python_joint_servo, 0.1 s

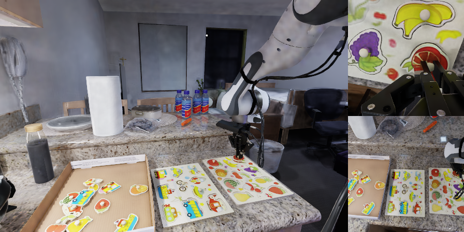R joints -15 21 -4 -122 2 141 70, 535 -190 29, -1 -1 -100, 100 1 -1, 12. Camera 10 421 413, 87 -43 -25, -44 -90 0
arm.servo_j([-0.258, 0.362, -0.077, -2.132, 0.029, 2.469, 1.225])
arm.gripper.move(0.012)

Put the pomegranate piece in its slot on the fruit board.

arm.servo_j([-0.259, 0.356, -0.079, -2.150, 0.025, 2.494, 1.220])
arm.gripper.move(0.000)
